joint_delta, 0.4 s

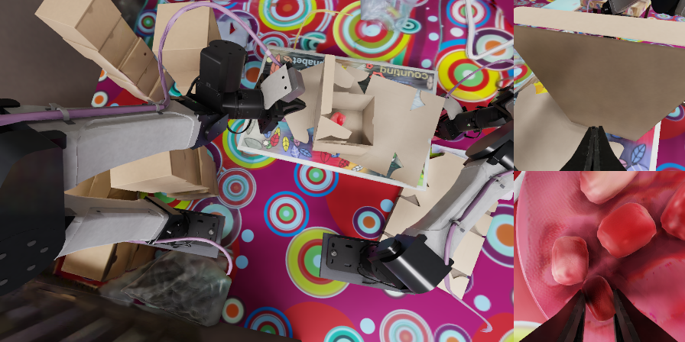R joints -37 179 144 -60 -21 -81, 435 -484 22, 16 34 -93, 69 -71 -14, 22. L joints -23 89 35 21 43 24, 298 -19 329, 29 -87 -40, -95 -33 1, 0. Camera 62 2 756, 19 10 -98, 16 -98 -8

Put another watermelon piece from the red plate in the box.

R479368420456504477498
